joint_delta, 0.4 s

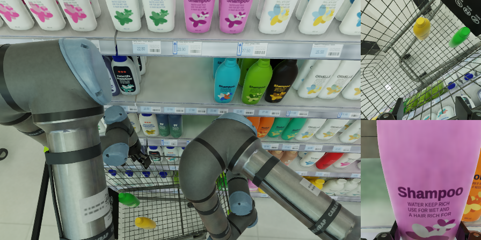R joints -43 -185 -110 85 47 22, 556 -174 -240, 93 -1 -37, -1 -100 0, 69. L joints -81 -141 -121 -18 83 -137, 450 212 -241, -16 -15 -98, 52 82 -21, 68. Camera 72 1 749, 52 5 -85, 5 -100 -2

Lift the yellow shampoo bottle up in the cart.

R500500500500500500461 L586267486738505373499
